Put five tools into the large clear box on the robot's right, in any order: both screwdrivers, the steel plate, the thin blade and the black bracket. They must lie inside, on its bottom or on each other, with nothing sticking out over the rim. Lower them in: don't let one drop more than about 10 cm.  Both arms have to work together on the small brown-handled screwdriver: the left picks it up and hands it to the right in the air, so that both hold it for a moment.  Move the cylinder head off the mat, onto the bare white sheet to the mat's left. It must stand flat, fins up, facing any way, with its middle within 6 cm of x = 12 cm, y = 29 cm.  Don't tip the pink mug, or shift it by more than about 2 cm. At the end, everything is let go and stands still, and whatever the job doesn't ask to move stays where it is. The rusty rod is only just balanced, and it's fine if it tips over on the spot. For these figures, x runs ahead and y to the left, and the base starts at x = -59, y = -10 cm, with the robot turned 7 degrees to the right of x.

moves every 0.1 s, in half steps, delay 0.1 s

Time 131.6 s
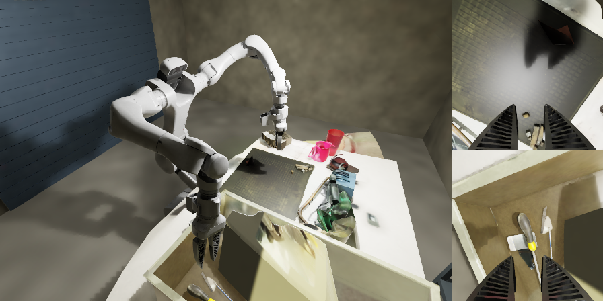C534 R482681351495596472575522562041e418591406 L572681518510599500500500600041e534553586 E500530

hold
hold
hold
hold
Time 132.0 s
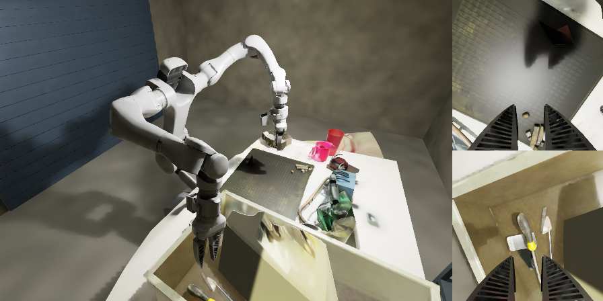C534 R482681352495596472575522562041e418591406 L572681518510599500500500600041e535553586 E500530

hold
hold
hold
hold
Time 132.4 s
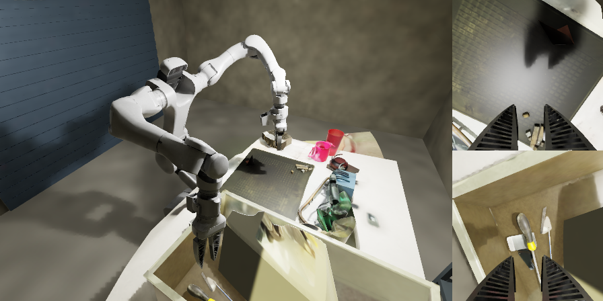C534 R482681352495596472575522562041e418591406 L572681518510599500500500600041e534553586 E500530

hold
hold
hold
hold
